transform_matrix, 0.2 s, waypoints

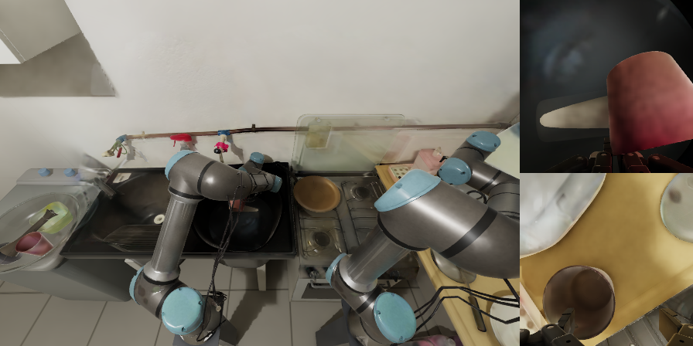R 450 -635 220, 8 -8 -99, -84 53 -11, 87. L 620 191 -88, -17 25 -95, 23 95 21, 9. Camera -106 58 970, 66 4 -75, 3 -100 -2
right matrix: -0.535 -0.841 0.078 0.450 -0.844 0.530 -0.080 -0.635 0.026 -0.108 -0.994 0.220; gripper: 0.087
left matrix: -0.959 0.228 -0.171 0.620 0.182 0.951 0.249 0.191 0.219 0.207 -0.953 -0.088; gripper: 0.009

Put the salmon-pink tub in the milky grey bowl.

right gripper: 0.088
left gripper: 0.000
